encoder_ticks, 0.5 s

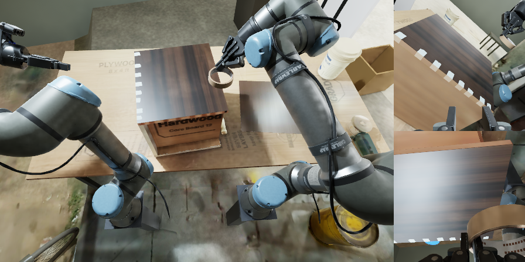R joints -67 -73 -90 -92 127 114, 362 -123 504, -5 61 -79, -100 -8 1, 8. L joints -35 -103 -62 -166 59 120, 410 413 481, 1 -92 -39, -72 -27 63, 33. Camera -162 -15 1014, 48 -3 -88, -6 -100 0
1290,1217,1025,1006,3488,3346,8,1652,876,1339,164,2714,3417,33

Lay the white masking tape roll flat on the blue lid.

1355,1162,1117,1029,3460,3442,0,1652,876,1339,164,2714,3417,33
